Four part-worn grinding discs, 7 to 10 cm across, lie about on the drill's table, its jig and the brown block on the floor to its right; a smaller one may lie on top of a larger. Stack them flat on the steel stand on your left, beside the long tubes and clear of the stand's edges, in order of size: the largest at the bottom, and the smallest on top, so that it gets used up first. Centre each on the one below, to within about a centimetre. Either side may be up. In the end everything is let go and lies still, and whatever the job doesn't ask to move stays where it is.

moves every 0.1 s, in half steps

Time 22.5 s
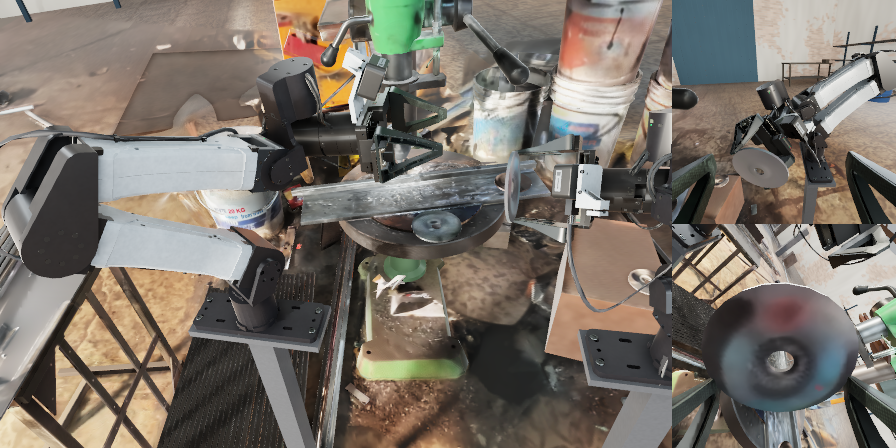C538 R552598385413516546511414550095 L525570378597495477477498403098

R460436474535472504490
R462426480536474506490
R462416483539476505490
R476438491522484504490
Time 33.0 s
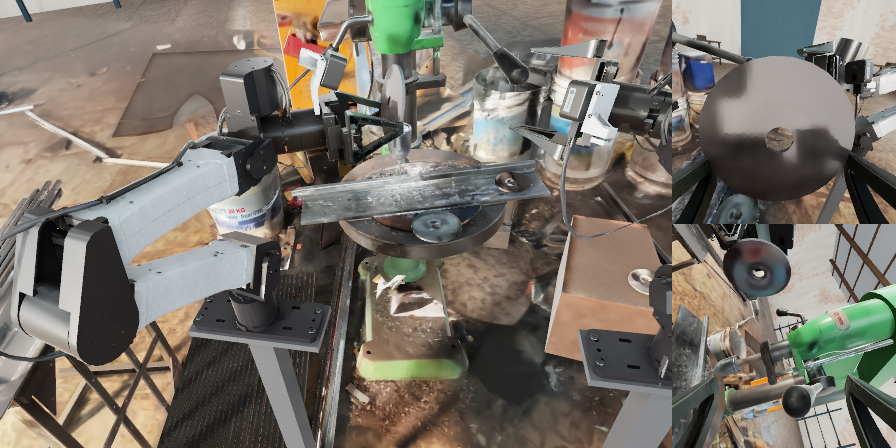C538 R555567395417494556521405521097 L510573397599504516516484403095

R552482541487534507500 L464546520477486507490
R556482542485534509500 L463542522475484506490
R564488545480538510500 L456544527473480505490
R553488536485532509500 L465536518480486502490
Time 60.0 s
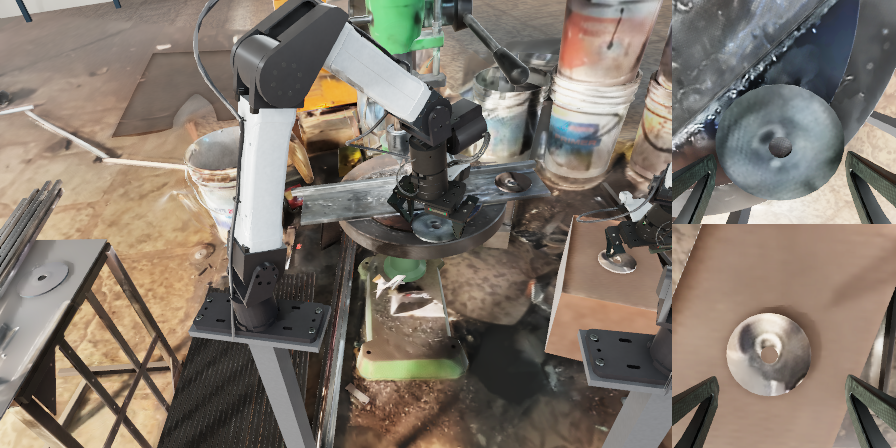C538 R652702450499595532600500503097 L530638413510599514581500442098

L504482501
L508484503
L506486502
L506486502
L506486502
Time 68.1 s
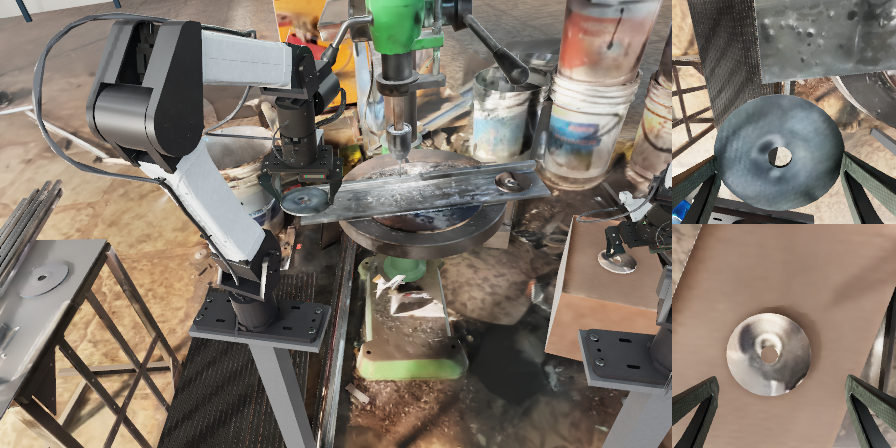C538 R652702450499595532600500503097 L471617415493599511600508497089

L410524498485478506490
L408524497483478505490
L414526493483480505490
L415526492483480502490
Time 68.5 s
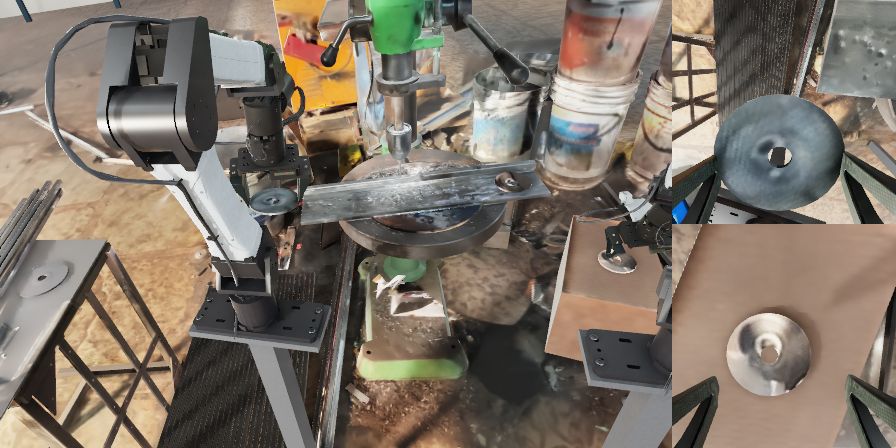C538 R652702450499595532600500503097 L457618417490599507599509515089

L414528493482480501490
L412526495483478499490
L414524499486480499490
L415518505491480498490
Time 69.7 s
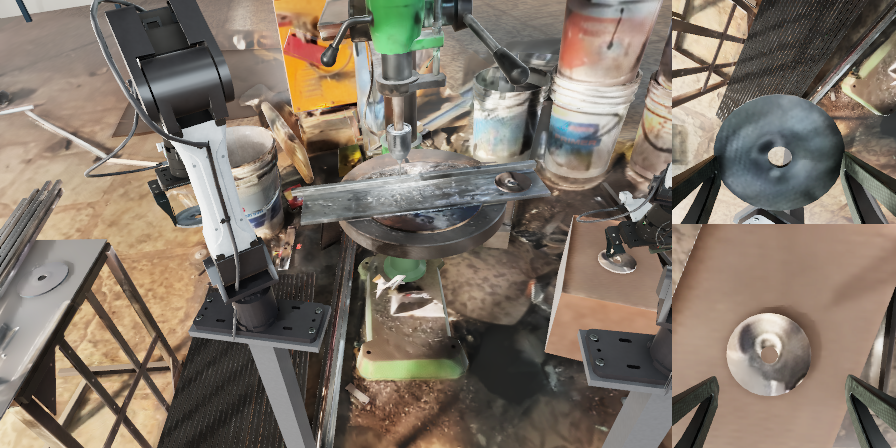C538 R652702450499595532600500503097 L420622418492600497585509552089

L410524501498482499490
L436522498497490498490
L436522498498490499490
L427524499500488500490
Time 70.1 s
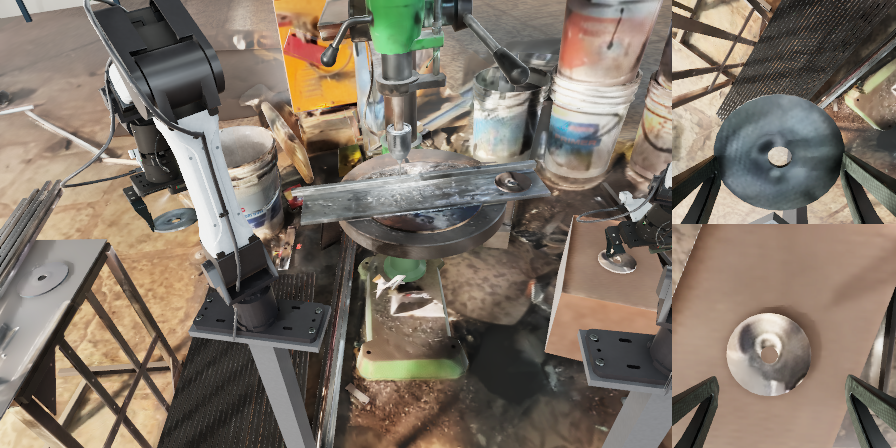C538 R652702450499595532600500503097 L408624418491600497579509561089

L412528499500484500490
L437526496498490499490
L437528496498490499490
L428528497500488500490
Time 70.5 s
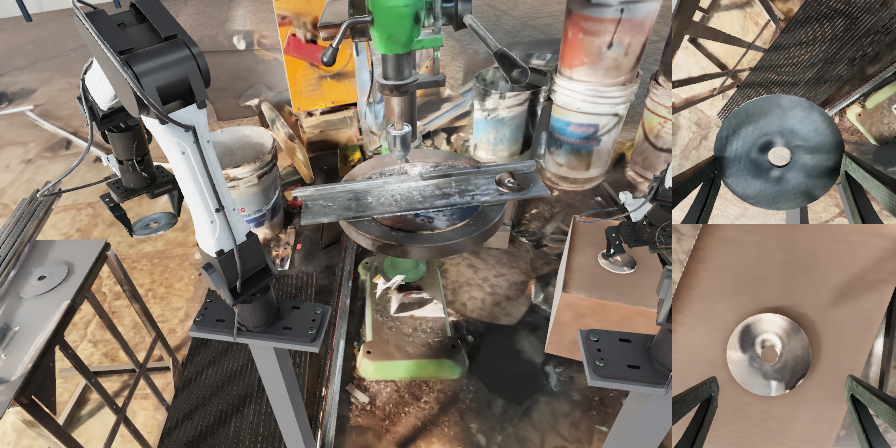C538 R652702450499595532600500503097 L396625419490599498573509568089

L413532498503484500490
L437530493500490497490
L438530495501490498490
L430532498503490500490
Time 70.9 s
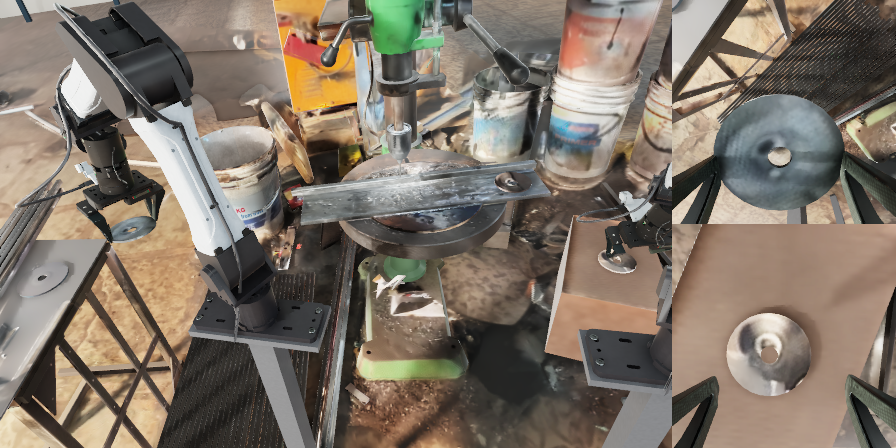C538 R652702450499595532600500503097 L385627419488599500566508575089

L414538496503486500490
L438536492500490497490
L438538492501488498490
L431538494504488498490
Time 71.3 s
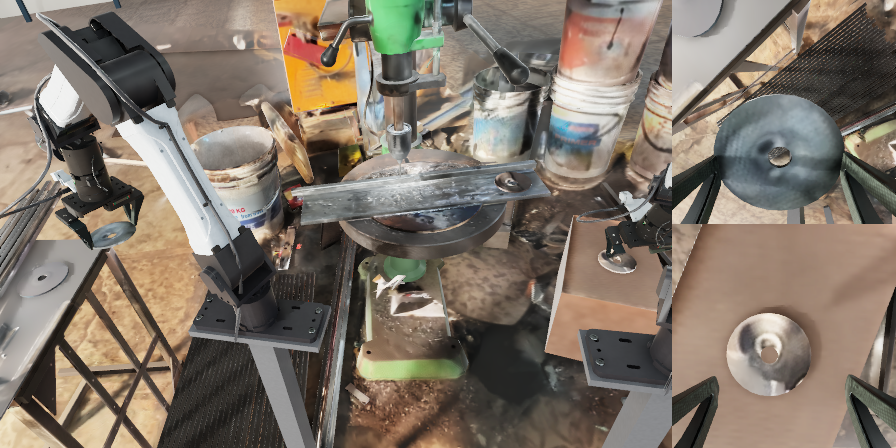C538 R652702450499595532600500503097 L373630419487599501560507580089

L415542492506484499490
L437540489504488498490
L440542489504486498490
L433542488506484499490
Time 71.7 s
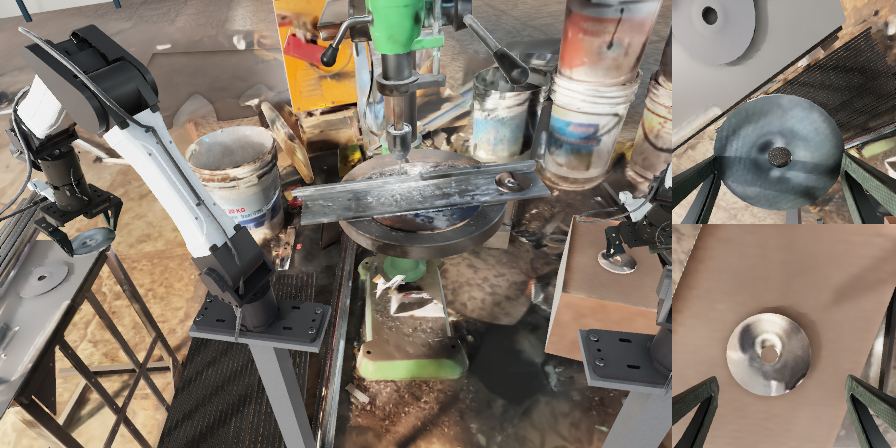C538 R652702450499595532600500503097 L362633419485599504554505584089

L421546487507482498490
L440546483505484497490
L450544486504486495490
L457542489502488497490
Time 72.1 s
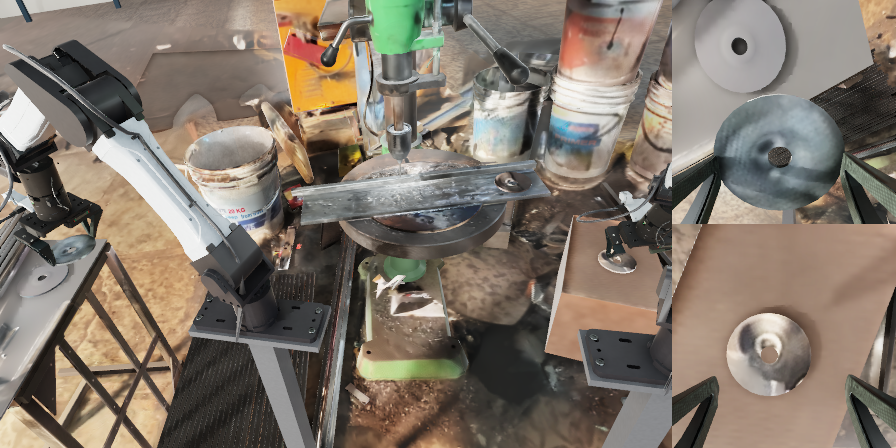C538 R652702450499595532600500503097 L352636418483598506547503588089

L459540488504488498490
L465542483502488497490
L470540484502490497490
L473536489502492497490
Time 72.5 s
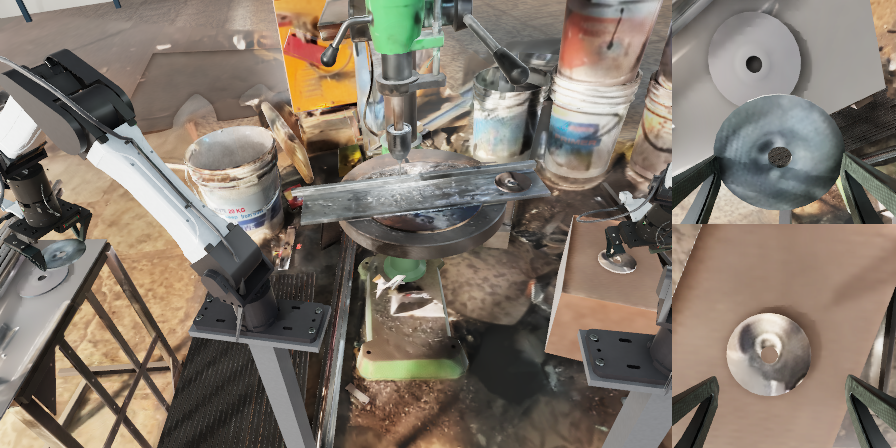C538 R652702450499595532600500503097 L346637417482598507543502590089

L477536490501494496490
L479536488501494496490
L480538487501494496490
L481538485502492494490
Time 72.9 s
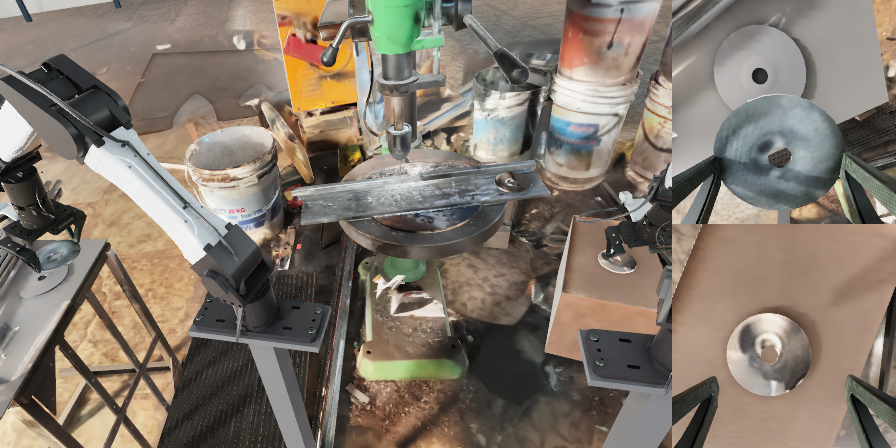C538 R652702450499595532600500503097 L343638417481598508541501591089

L487536487499494494490
L491534488499496494490
L496534489499496494490
L499534489499496494490
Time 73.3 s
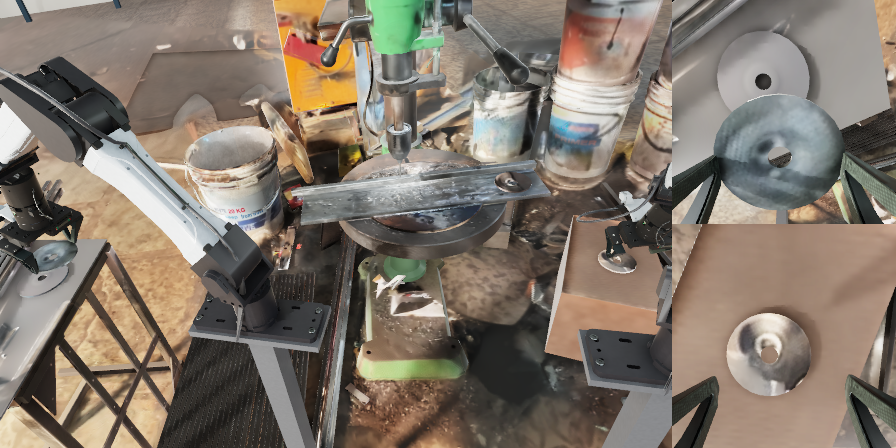C538 R652702450499595532600500503097 L342638417480598509540500592089

L499534489499498494490
L500534487498498493490
L499530489499498494490
L498516493
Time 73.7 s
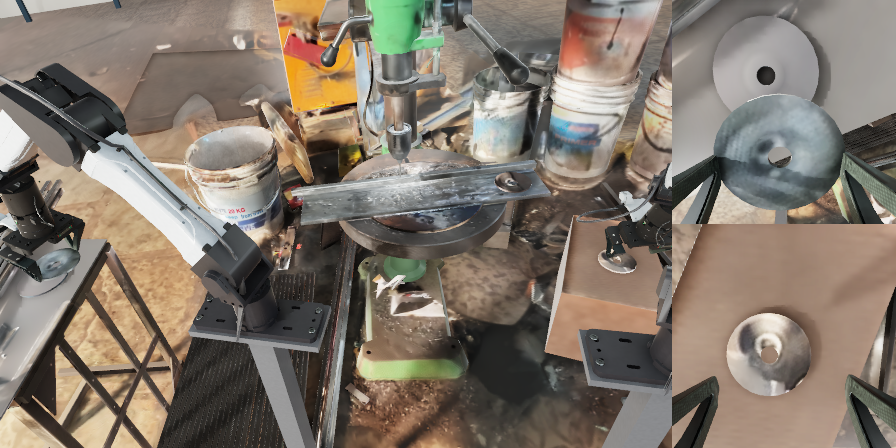C538 R652702450499595532600500503097 L342642415483598508539499592089

hold
hold
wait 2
R491510508 L472508506
R485518516 L446516511
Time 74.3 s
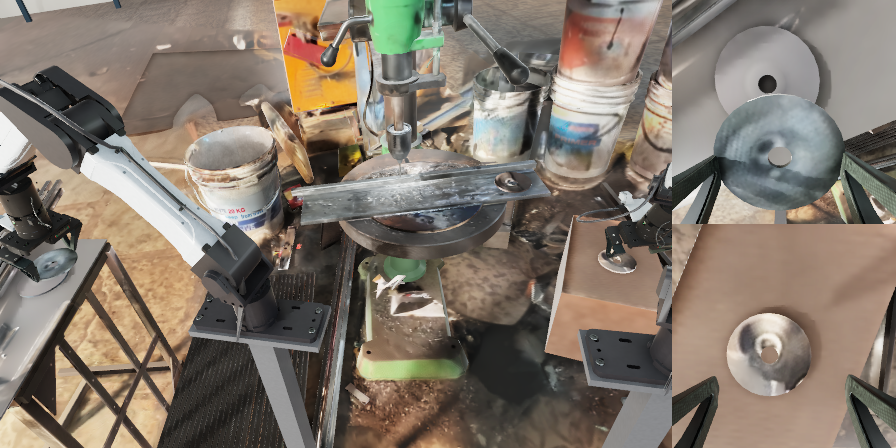C538 R652702451499595533600500503097 L338642417482598509538499592089

R482522519 L443520511
R484532518 L455530505
R482544504 L463528504
R485550493 L468524505
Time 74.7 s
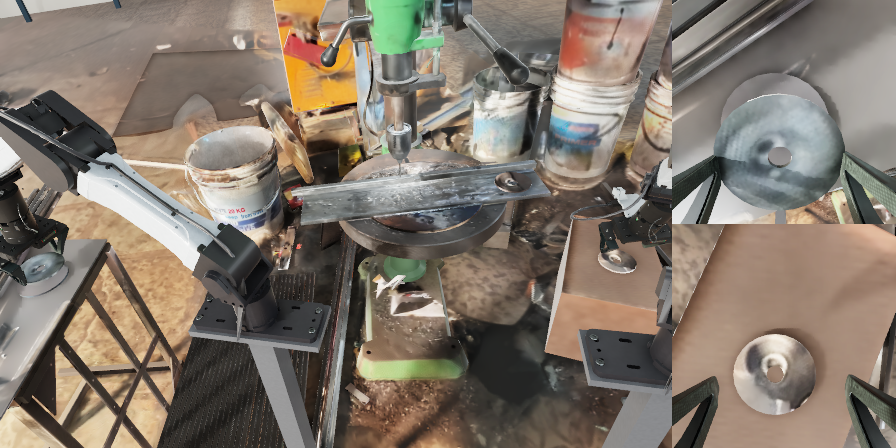C538 R651702455499594535600499504097 L329646418482598509537499593089

R487546490 L475520503
R492540494 L487522500
R494538495 L497524498
R492538494 L504526495
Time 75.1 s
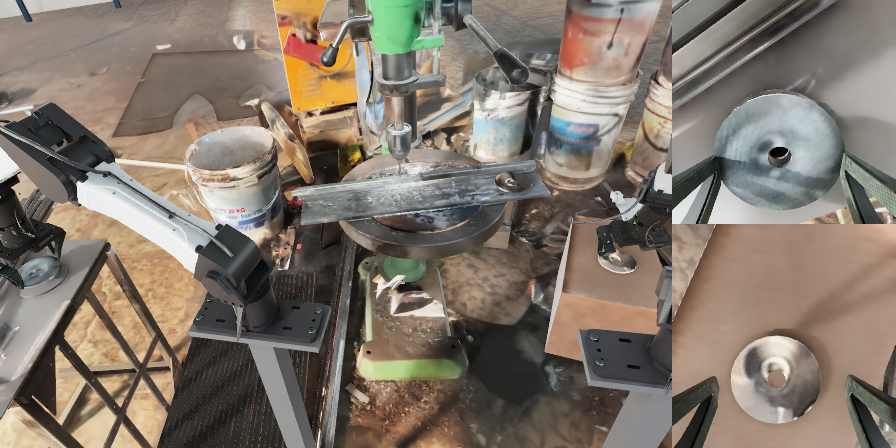C538 R650705455499594535600500503097 L327649419482598509537499593089

R492538491 L502524497
R490542490 L505520497
R492544491 L509518495495502496490
R491544488 L508516496
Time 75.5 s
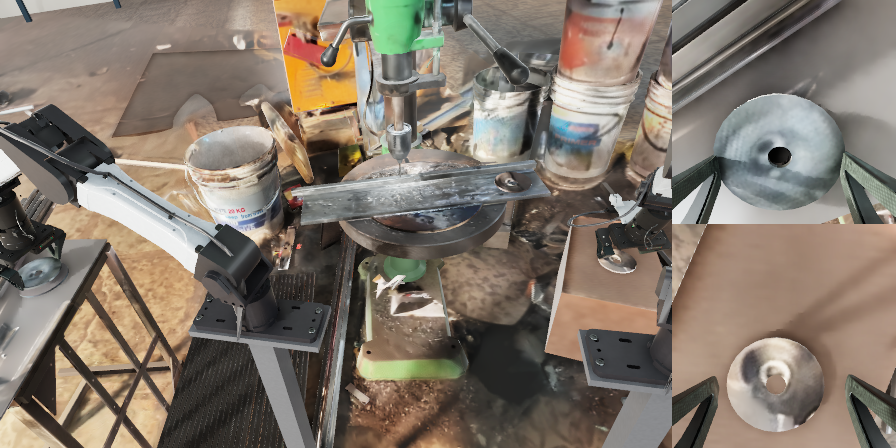C538 R650707455499594534600500503097 L326650419482598509537499593089

R491538488 L507514495
R493532489 L507514495
R493526492 L505508497
R493524492 L505504497
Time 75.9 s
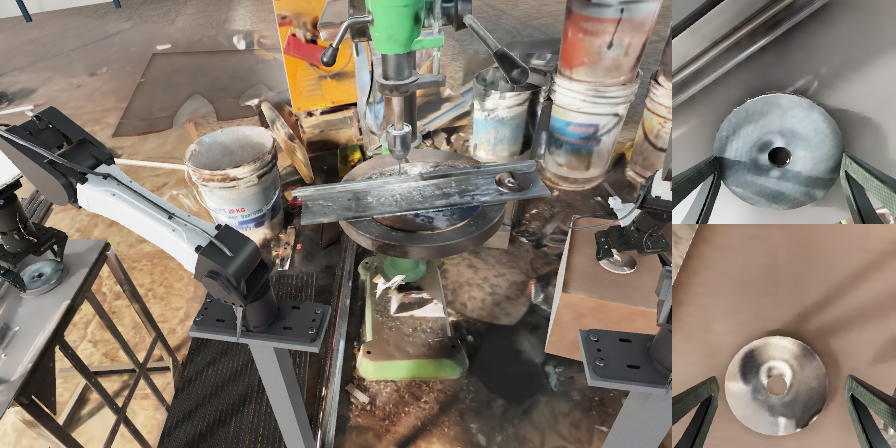C538 R650708455499594534600500503097 L327652419482598508538499592089

R493526492 L504502498
R493526492 L504502498
R493522492 L504502498
R493514492 L504502498
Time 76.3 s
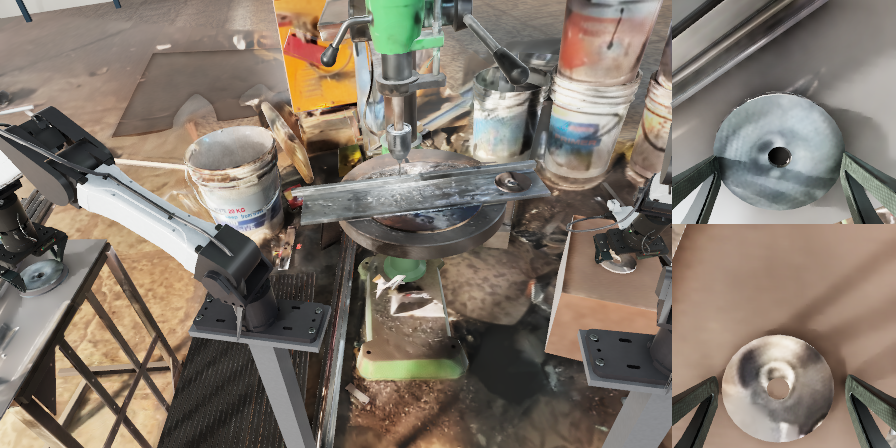C538 R650710454499594533600500503097 L327652419482598508538499592089

R497508495 L504502498
R497508495 L504502498
R497508495 L504502498
R497508495
R497508495
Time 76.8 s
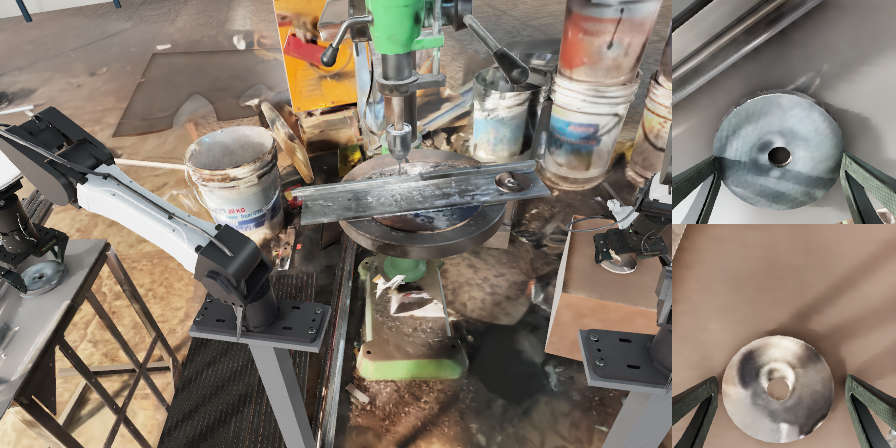C538 R650710455499594533600500503097 L327652419483598508538499592089

R497508495
R497508495
R497508495
R497508495
R497508495499498502468 L500498500500500500514
R495508493499498502468 L499498502500500500510
R495508491497500500484 L499498502502500501508
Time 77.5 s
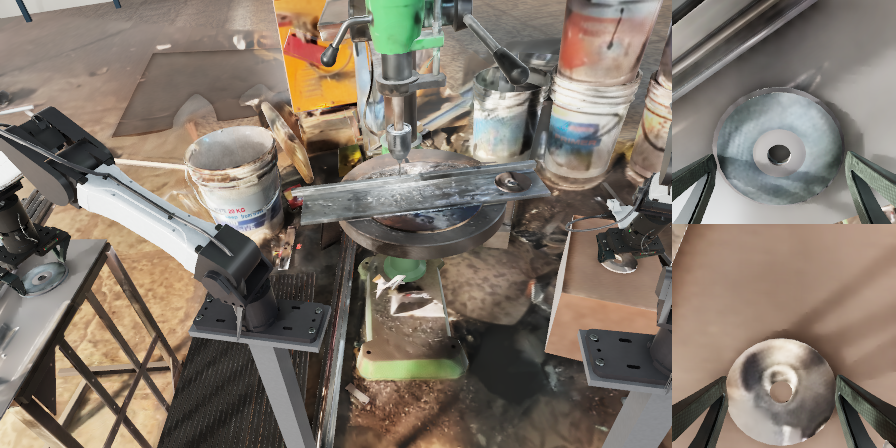C538 R650710455499594534600500503082 L327652418483598508538499592098

R496508492497500500485
R497508490497500500485
R496508492 L496494502
R495508491 L496494502
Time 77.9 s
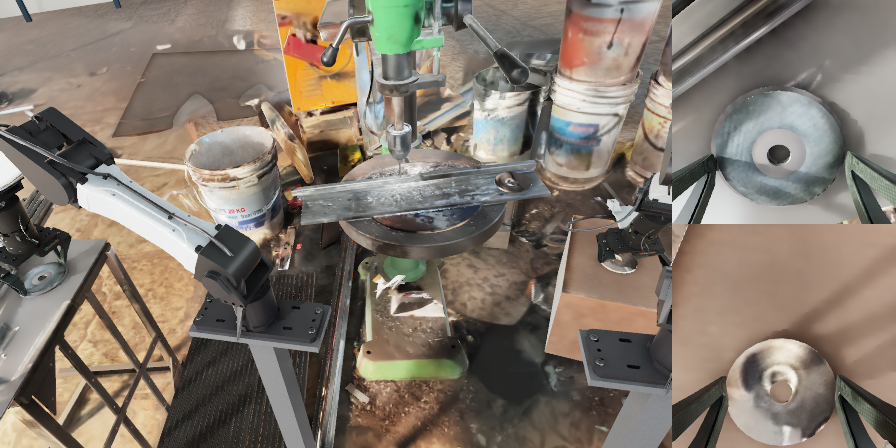C538 R650710455499594534600500503082 L328653418484598508538499592098

R495508491 L498494503
R495508491 L498480503
R495508491 L498466503
R494492488 L511442506504504498500
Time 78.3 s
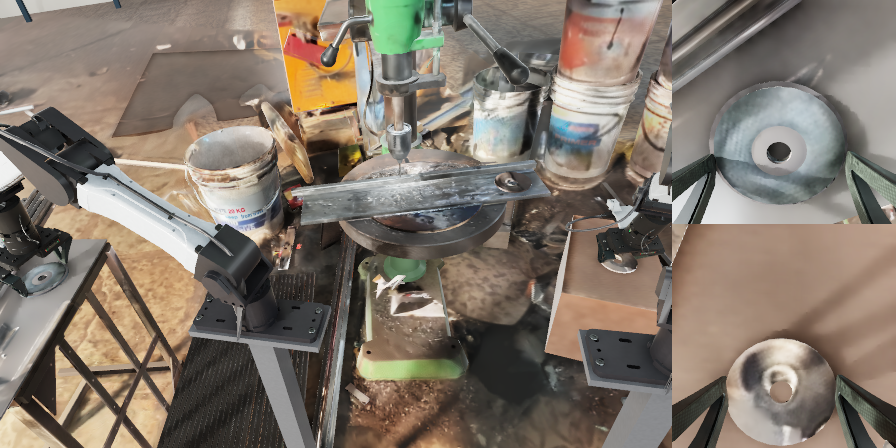C538 R650710455499594534600500503082 L329653418486599507538499592098

R495478483 L519416512508508499500
R490460477500496503490 L531404522514512501500
R487440475500492503490 L547402531521518499500
R488422480503488502490 L568420533523520493500
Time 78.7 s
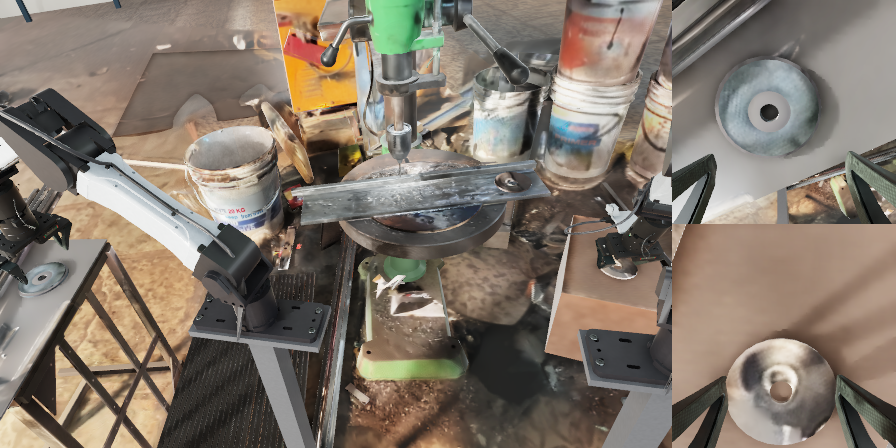C538 R646710448497596529600502504082 L335643418489599511542494590098

R486400489513480503490 L580440537524524489500
R484380500522474502490 L588450541524524489500
R484362510529470502490 L585448544526524490500
R496374528527474501490 L560452537522518494500
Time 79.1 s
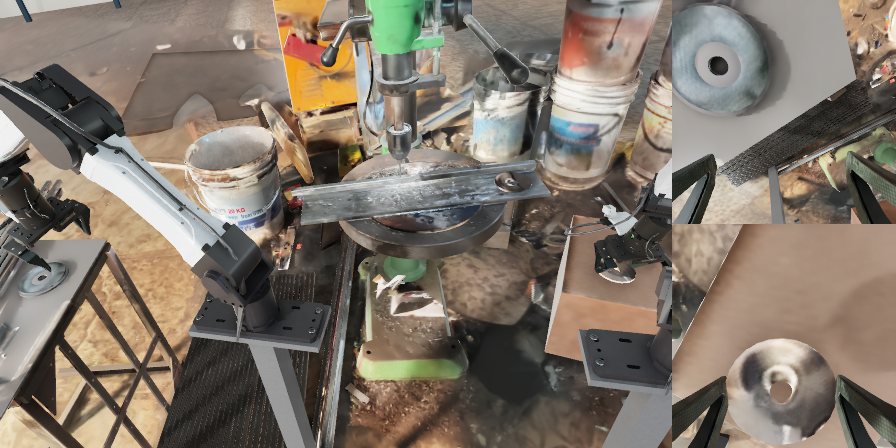C538 R639702441490595529599505515082 L349638421498598520550483585098

R491380521529474502490 L558450536524518496500
R485384506529472502490 L567452532523520493500
R475380490528470504490 L581450533525522491500
R489390504527476501490 L562454534522518494500
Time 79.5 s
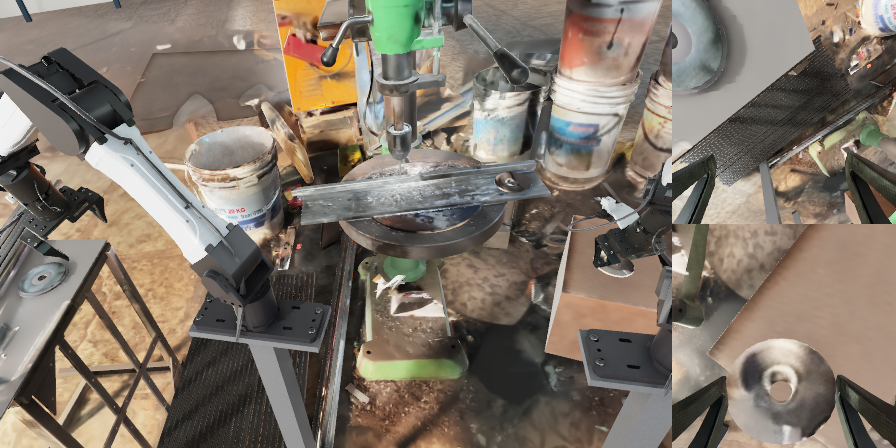C538 R633692436484593532596508527082 L359633424505596528556474579098

R489386507530476501490 L565454533524518496500
R484386500531474499490 L572456531524518496500
R474382487532472502490 L585452531525520494500
R486394499530478501490 L565454531522516497500
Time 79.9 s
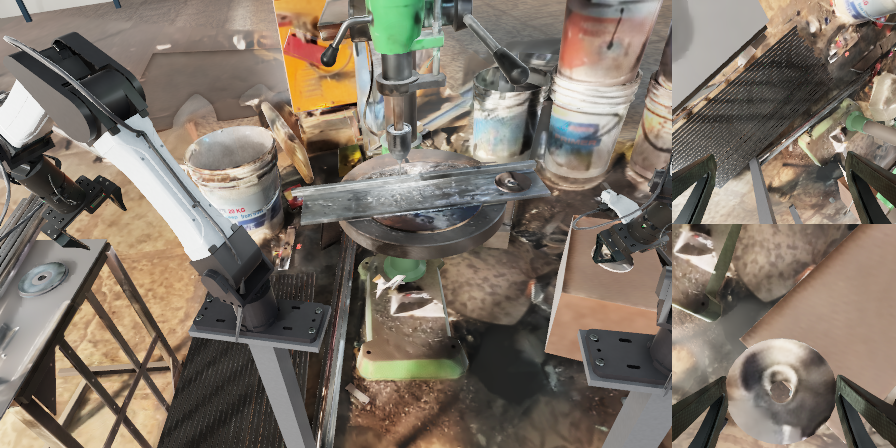C538 R628683431478591536592507538082 L370629426511593535560465572098

R483394499531478499490 L565456531525516497500
R478394493533476500490 L572458528527518495500
R468388483533474500490 L586456527526520493500
R481400495531478499490 L567458527524516496500
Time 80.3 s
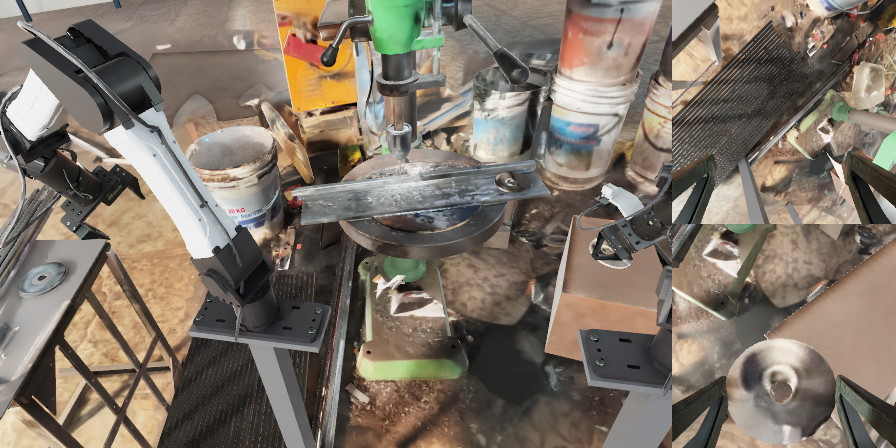C538 R622673426473587540588506548082 L381625428516589543564457564098

R478400496532478498490 L567458527525516497500
R473398489534478499490 L574460525525516497500
R463392479536476500490 L587458525528520497500
R473404492534480499490 L567460525525516497500
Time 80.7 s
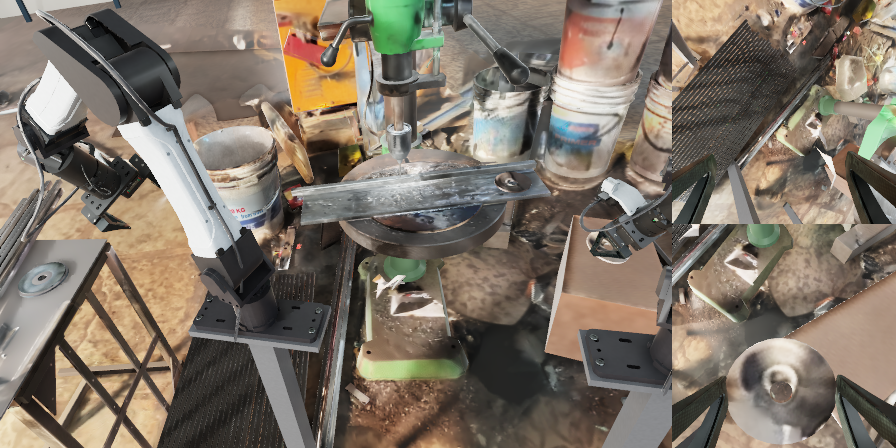C538 R616664421468584545583501556082 L393621430521584549568451555098

R472406491535480497490 L568460523527516495500
R466406486537478498490 L576460524527518495500
R456398478537476498490 L590458522529520495500
R467410490534480499490 L570460522525516497500
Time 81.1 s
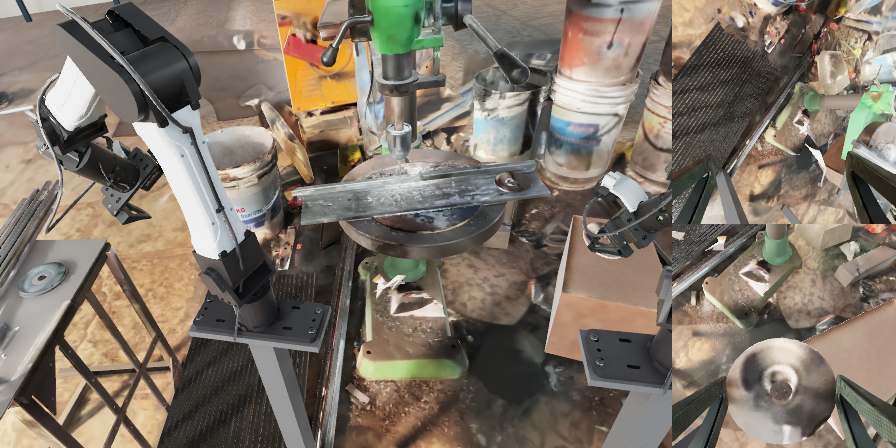C538 R610655416464579550577495563082 L404617431526579556571445545098

R465412490537480498490 L571460520527516495500
R457414484537478498490 L576460519529518495500
R449406478540476498490 L592458519531522493500
R463418489536480500490 L572462516527518495500
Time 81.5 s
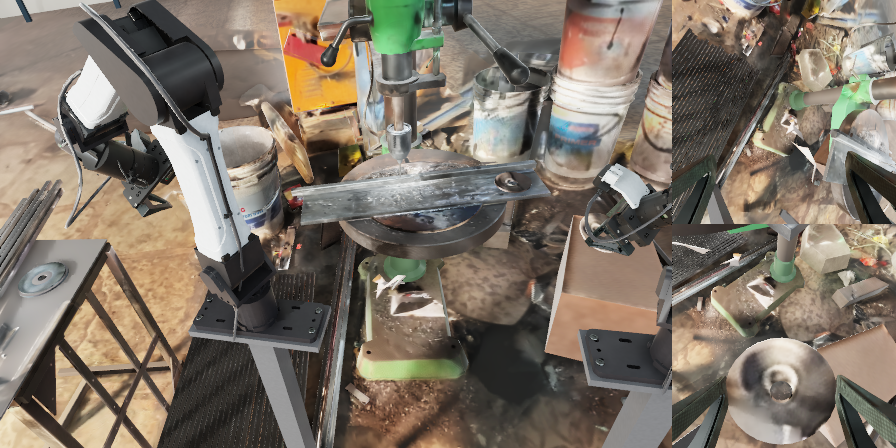C538 R605646412461573556572486568082 L415613433531572562574441533098

R457420489537478498490 L573460514528518494500
R450422483538476500490 L577460512529520495500
R439416477541474499490 L593456512531522493500
R456430488536480500490 L568462510525518494500
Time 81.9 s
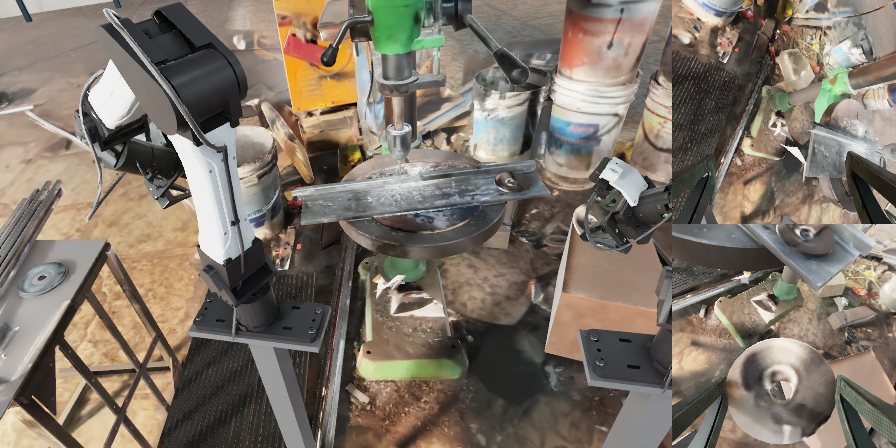C538 R598638409457566561566477572082 L426608434537565567576438519098

R454432487534478502490 L569464506525518491500
R449430480536476500490 L576464506527520491500
R442422477540474501490 L589460504530522491500
R439422475542472502490 L591454500531524489500
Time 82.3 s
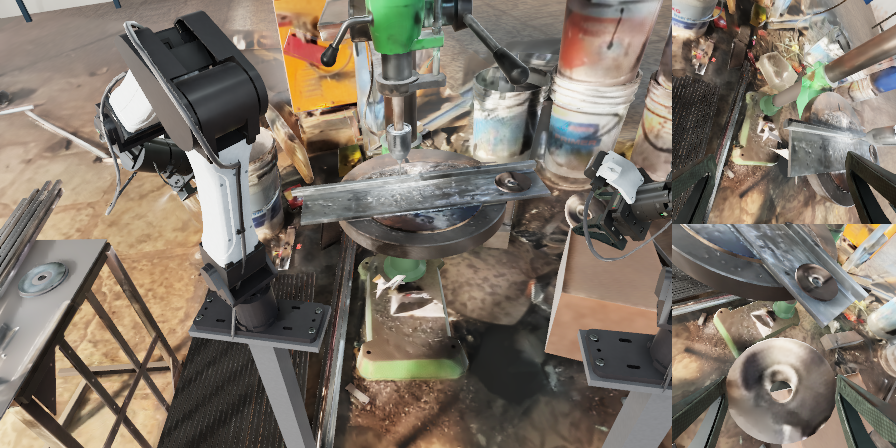C538 R592630406452558565558466574082 L437605434543556570578437503098

R435424472542472502490 L593454494530526485500
R438432472539472502490 L585458495525524484500
R439432470540472504490 L586456491527526485500
R438432469542470502490 L588456488527528485500
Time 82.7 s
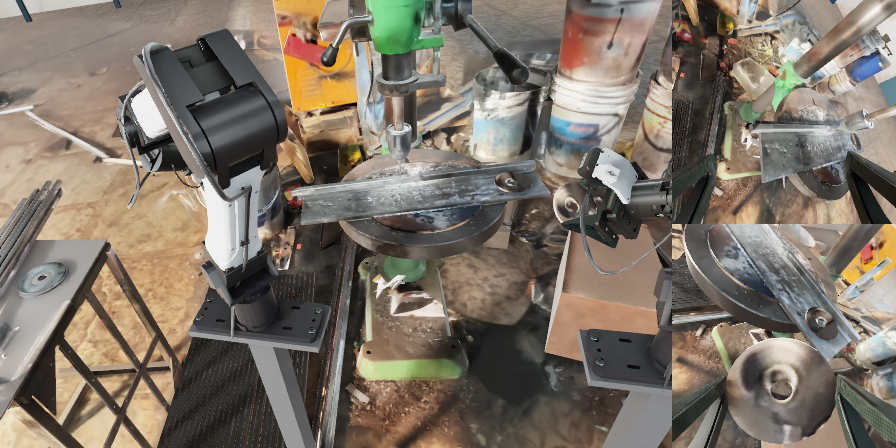C538 R584623402444548567550455574082 L449599433553546571576437483098

R444438471539472502490 L580460486522526484500
R442436470540470504490 L580460482521528483500
R442436464540468504490 L584460477521532483500
R448444466535472504490 L573464478518528484500
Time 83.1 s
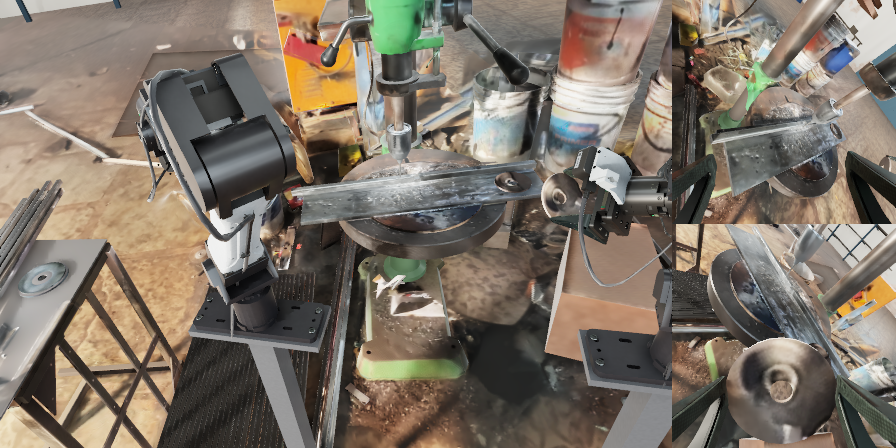C538 R576615399435537567541443571082 L461594431564535568571439465098

R446442465538470504490 L574464474520530485500
R442442460539468502490 L579462468520534485500
R451452462533472503490 L566468471514530485500
R451448462535470504490 L566466468514532485500
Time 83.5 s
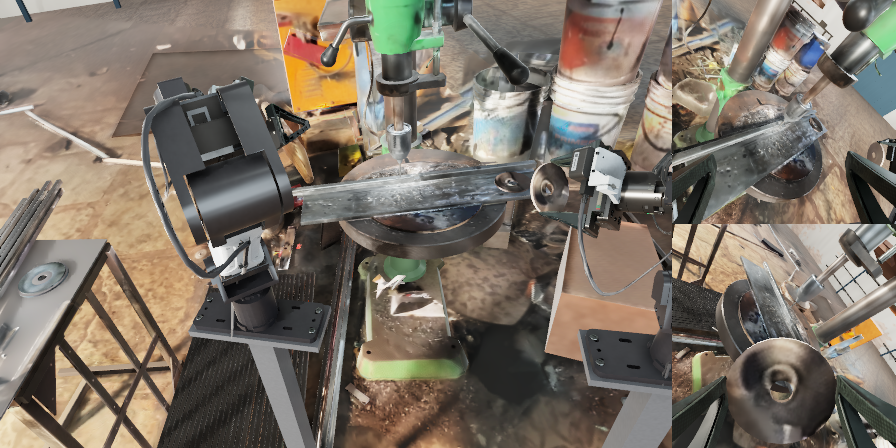C538 R569608395427527563532432566082 L471590427574526562563443448098

R448448456536468503490 L572466463515536487500
R457454461530472503490 L560472466510530487500
R455452460530472503490 L561470461510532487500
R451448456533468503490 L566468458513536487500
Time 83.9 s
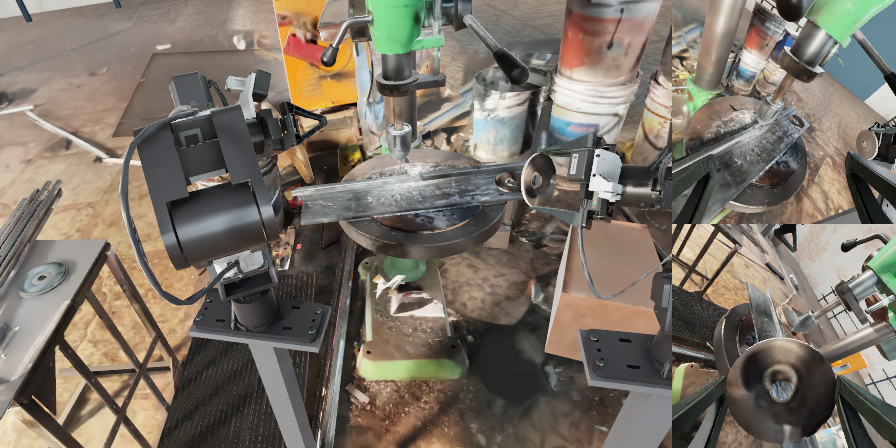C538 R562601391419518556523421558082 L481585423584519552553450432098

R462462460525474504490 L555474462509530489500
R462456458528472504490 L555476456504532488500
R457450454533470503490 L560474453507536491500
R448438449539464502490 L568466442513544490500
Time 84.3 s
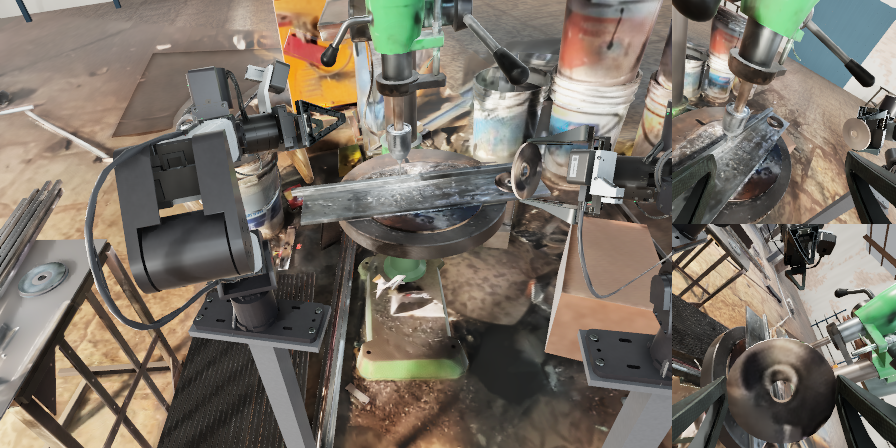C538 R556593387412509546515412546082 L490580418592512538539458418098

R451436449539464502490 L569466437513546490500
R453432450539466502490 L566468435510546490500
R455424454540468504490 L563470435509546492500
R455412460545470505490 L559470434508544493500
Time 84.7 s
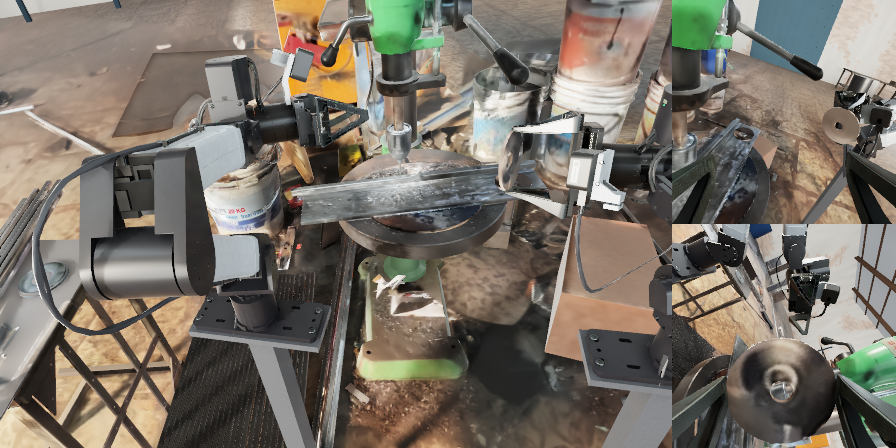C538 R547584380405500530509405528082 L501574408599505516516471406098

R459404465546472506490 L556470435508544493500
R473432476530480503490 L537482456501530496500
R474432477529482505490 L535482456501528496500
R470422474537480508490 L538476451507532495500
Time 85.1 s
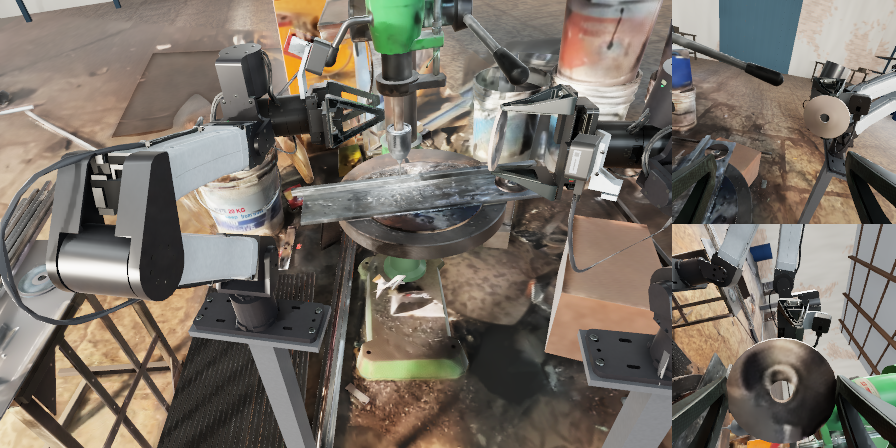C538 R541574377402493517509401512082 L508569399600500497498481402098

R474428477532484508490 L532482459504528495500
R466434486527488508490 L533480458504528495500
R455432490529488508490 L537474450507532495500
R464436497529494508490 L531478458504526495500
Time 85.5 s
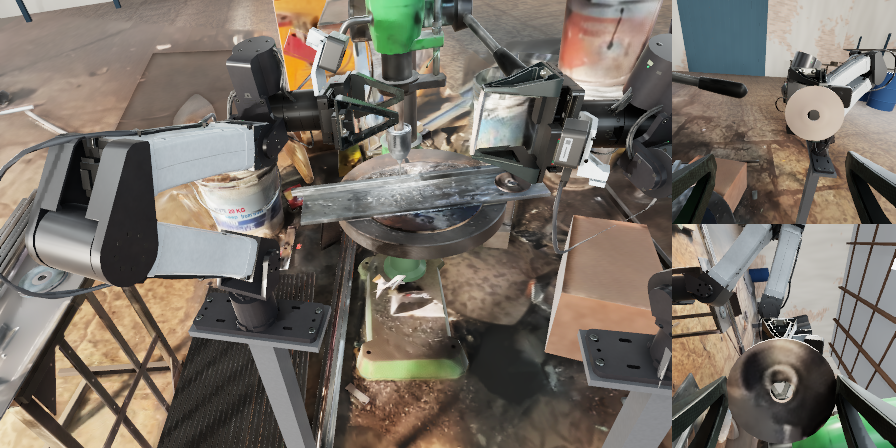C538 R534566375401490504510401505082 L514566391598498481480489403098

R486450502525502507490 L532474459505524494500
R500464500521506506490 L535470459508524493500
R504466495518506506490 L535470459507522495500
R505468494516506505490 L526468477507514495500
